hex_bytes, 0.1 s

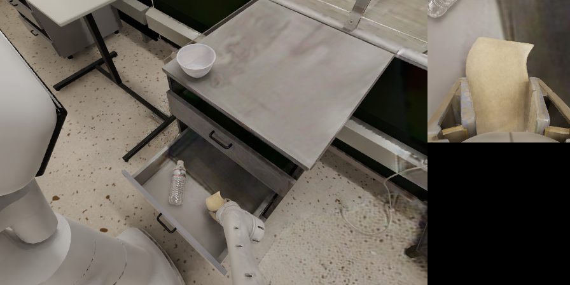R 23 960 279, -26 83 49, 79 -11 61, 70. Camera 577, 0 85 52, 100 0 0

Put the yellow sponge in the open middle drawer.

7E079A85C8168237F5D24
